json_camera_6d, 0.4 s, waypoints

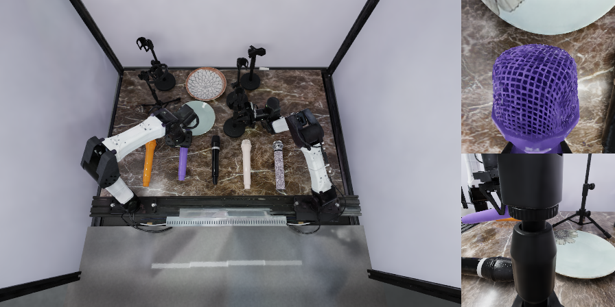R 17 -159 1074, -98 19 -9, -21 -90 37, 17. L -206 -37 1007, 3 30 95, 100 4 -5, 34. Camera 1034, 1 -35 -94
{"right": {"position": [0.017, -0.159, 1.074], "rotation": [0.009, -0.383, -0.924, -0.206, -0.905, 0.373], "gripper": 0.017}, "left": {"position": [-0.206, -0.037, 1.007], "rotation": [0.053, -0.952, 0.302, 0.998, 0.040, -0.047], "gripper": 0.034}}

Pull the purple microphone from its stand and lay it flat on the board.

{"right": {"position": [0.017, -0.162, 1.072], "rotation": [0.017, -0.362, -0.932, -0.192, -0.916, 0.353], "gripper": 0.000}, "left": {"position": [-0.226, 0.009, 1.062], "rotation": [0.000, -0.903, 0.429, 1.000, 0.011, 0.024], "gripper": 0.000}}
